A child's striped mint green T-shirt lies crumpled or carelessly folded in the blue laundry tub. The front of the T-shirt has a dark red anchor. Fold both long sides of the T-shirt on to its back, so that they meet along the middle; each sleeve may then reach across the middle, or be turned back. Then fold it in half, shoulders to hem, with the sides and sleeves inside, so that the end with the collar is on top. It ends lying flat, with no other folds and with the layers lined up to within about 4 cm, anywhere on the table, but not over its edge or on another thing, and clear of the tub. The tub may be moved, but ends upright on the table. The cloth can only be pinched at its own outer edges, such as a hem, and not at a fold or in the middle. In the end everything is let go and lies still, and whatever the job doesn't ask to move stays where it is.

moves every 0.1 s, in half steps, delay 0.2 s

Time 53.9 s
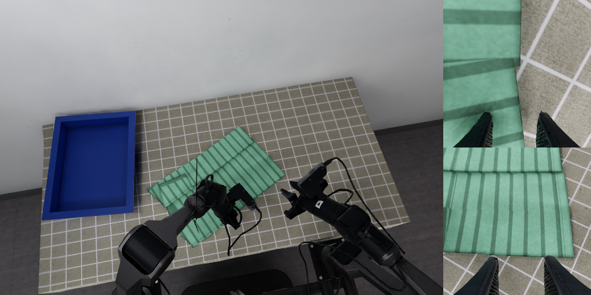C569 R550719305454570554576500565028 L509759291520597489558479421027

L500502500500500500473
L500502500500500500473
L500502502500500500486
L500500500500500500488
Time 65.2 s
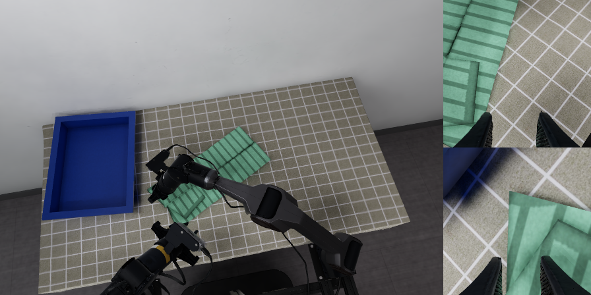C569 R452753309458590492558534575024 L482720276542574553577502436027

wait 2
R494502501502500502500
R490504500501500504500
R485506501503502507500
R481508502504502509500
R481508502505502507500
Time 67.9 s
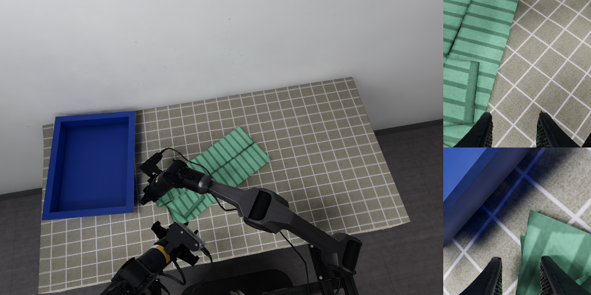C569 R442758309450586495556537574024 L482720276542574553577502436027

R502506500
R502506500
R500508500500500500476
R498510500500500500476
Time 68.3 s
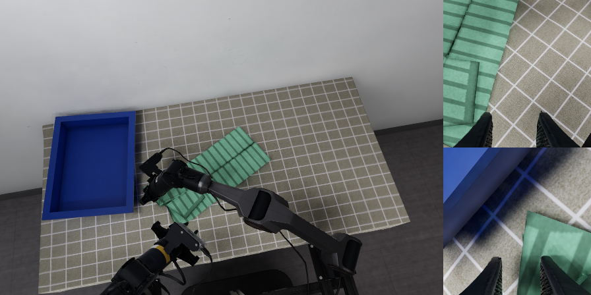C569 R442757309450586495556537574024 L482720276542574553577502436027

R498508500500500500488
R498506502500500500488
R498506500500500500488
R498506500
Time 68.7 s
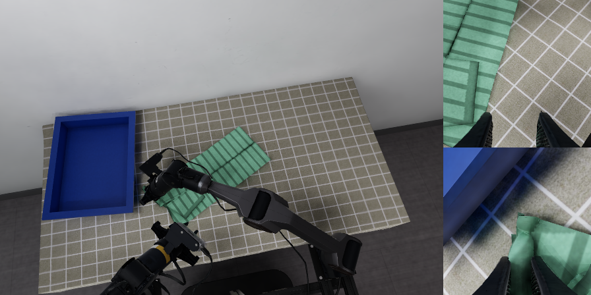C569 R442758309450586495556537574012 L482720276542574553577502436027

R500506500
R500506500
R500506500
R500504500
R500504500
R500504500
R500504500
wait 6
R504478501504500503490
R508452502505500507490
R517414505506502511490
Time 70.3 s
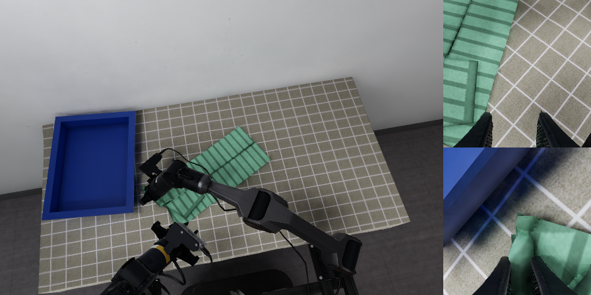C569 R442758309450586495556537574012 L482720276542574553577502436027

R525378509507504518490
R535350517508508524490
R546340527509510526490
R558348540509514526490
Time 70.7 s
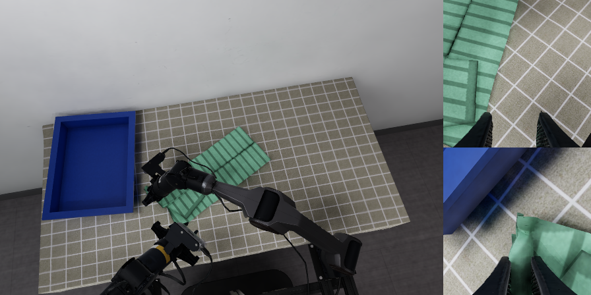C569 R446748308447584497555537575012 L482720276542574553577502436027

R564358547508514524490
R571372556506516523490
R577382566506518522490
R575398565504518519490
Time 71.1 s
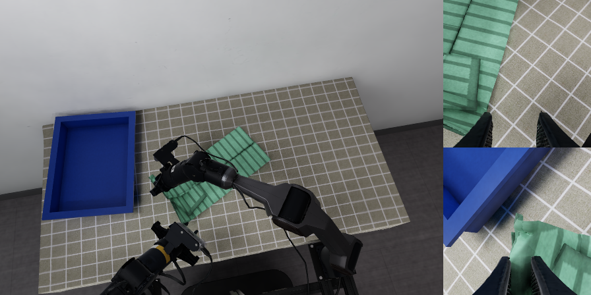C569 R456730314438578504556541572012 L482720276542574553577502436027

R569410562503516517490
R561420555503514515490
R561436553502512513490
R567446554500512512490
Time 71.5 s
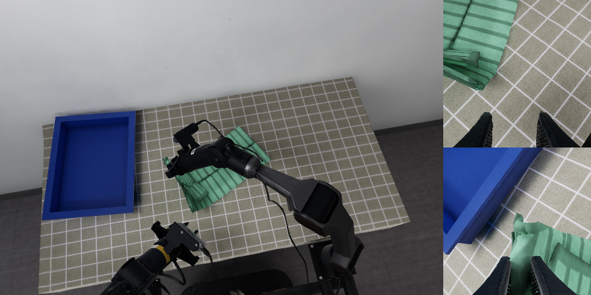C569 R467719324434574510560545566012 L482720276542574553577502436027

R567454554500512510490
R571460554500514510490
R571462554500512508490
R569464552498512508490
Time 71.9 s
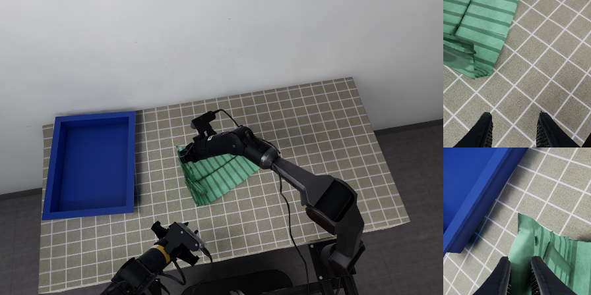C569 R477717333432572514563548561012 L482720276542574553577502436027

R567476554498510508490
R566492549497510507490
R560500546497508507490
R556508546495506507490
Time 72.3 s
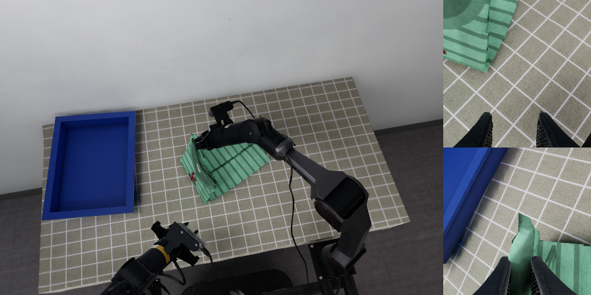C569 R488717342432571517566551555012 L482720276542574553577502436027

R556512549495506507490
R554518547495506505490
R556526547493506505490
R556526547493504505490
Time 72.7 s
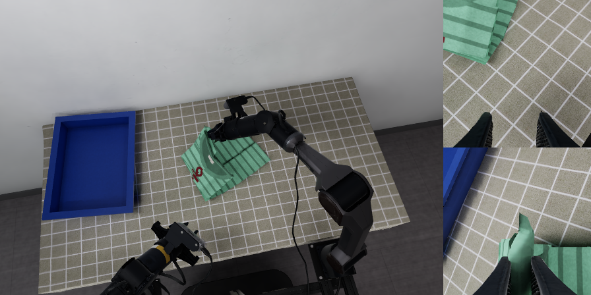C569 R497722351431570518568554550012 L482720276542574553577502436027

R554524545493504507490
R550528544493504507490
R547534544491502506490
R541536539491502506490
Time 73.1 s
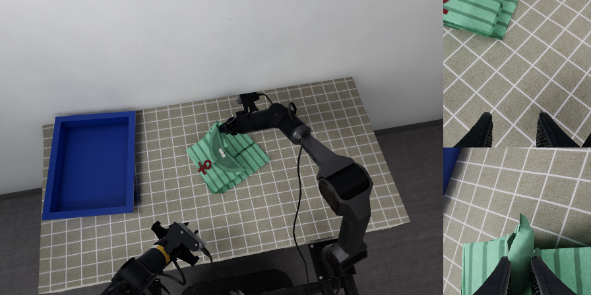C569 R506730359431570518569557545012 L482720276542574553577502436027

R538534538492500509490
R532526537496500509490
R524518533498498508490
R519510528498498508490
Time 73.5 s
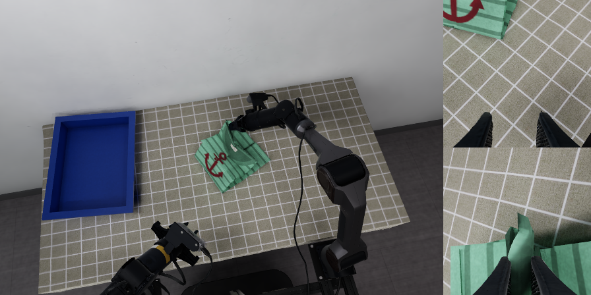C569 R513741365431570516570560539012 L482720276542574553577502436027

R512496521500498508490
R509492516501498506490
R506490513501498506490
R504488513501498506490
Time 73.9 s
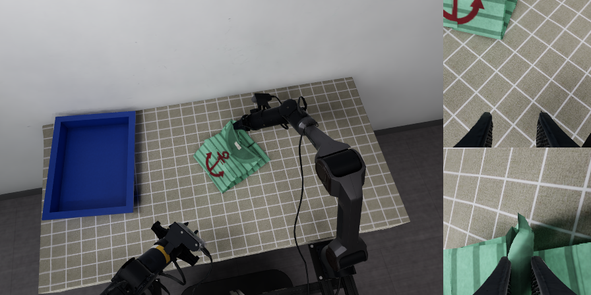C569 R516747368430570515569562537012 L482720276542574553577502436027

R504488511501498506490
R504486511503498507490
R504486511503498507490
R502486511503498507490
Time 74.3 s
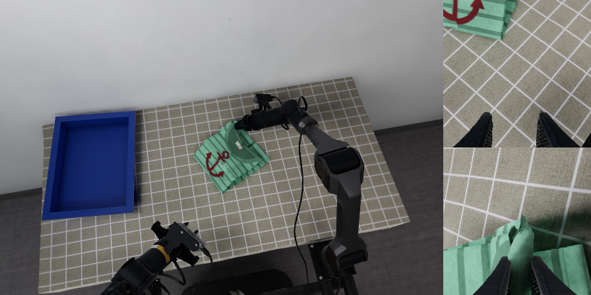C569 R517750369430570514569563536012 L482720276542574553577502436027

R502484511501498506490
R500480508503498505490
R498476508503498505490
R499474506503498505490
